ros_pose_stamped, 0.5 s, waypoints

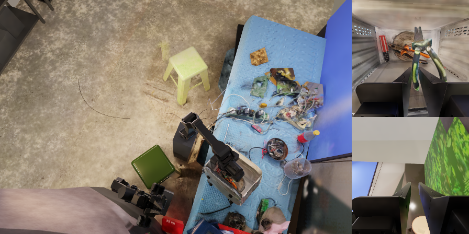R 46 -229 520, 69 0 72, 0 -100 0, 14. L 303 68 244, 40 -15 -90, 85 -32 43, 10. Camera 72 -128 1578, -11 27 -96, 92 38 0
right_pose: {position: {x: 0.0463, y: -0.2291, z: 0.5204}, orientation: {x: -0.371, y: 0.001, z: -0.929, w: 0.002}}
right_gripper: {position: 0.0136}
left_pose: {position: {x: 0.3030, y: 0.0679, z: 0.2442}, orientation: {x: 0.803, y: 0.555, z: 0.122, w: 0.181}}
left_gripper: {position: 0.0097}

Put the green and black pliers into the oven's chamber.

right_pose: {position: {x: 0.0465, y: -0.2291, z: 0.5204}, orientation: {x: -0.371, y: 0.001, z: -0.928, w: 0.002}}
right_gripper: {position: 0.0146}
left_pose: {position: {x: 0.3347, y: 0.0527, z: 0.1551}, orientation: {x: 0.803, y: 0.555, z: 0.123, w: 0.180}}
left_gripper: {position: 0.0047}
